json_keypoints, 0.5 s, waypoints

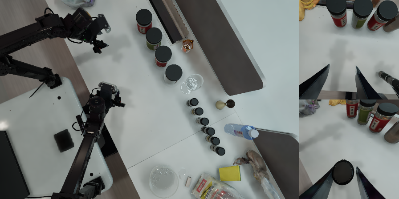R 298 97 124, 50 56 -66, 75 -66 0, 39. L 365 325 195, 49 1 -87, 3 -100 0, 60. Camera 417 -87 948, 4 8 -100, 91 -42 0
{"right": {"points": [238.3, 29.8, 203.5, 275.6, 116.7, 123.9, 320.0, 77.3, 123.8]}, "left": {"points": [306.4, 323.2, 300.0, 366.1, 284.9, 195.4, 363.6, 364.6, 195.2]}}

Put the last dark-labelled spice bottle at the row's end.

{"right": {"points": [328.1, -125.4, 216.9, 400.6, -71.2, 137.6, 410.7, -88.4, 137.5]}, "left": {"points": [306.5, 323.4, 300.1, 366.0, 284.9, 195.4, 363.7, 364.6, 195.1]}}
